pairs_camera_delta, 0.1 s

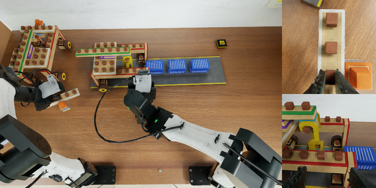R -6 -61 668, -11 -76 64, 99 -8 7, 48. L -349 13 711, 36 8 93, 44 87 -25, 13. Camera 785, -1 -36 -93

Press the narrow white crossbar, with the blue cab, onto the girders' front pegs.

R: position x=+46 y=+14 z=-13 rotation rx=+0.3 ry=-1.2 rz=+3.5 grip=+1 | L: position x=+64 y=-10 z=-52 rotation rx=+1.5 ry=-9.1 rz=+1.5 grip=-13
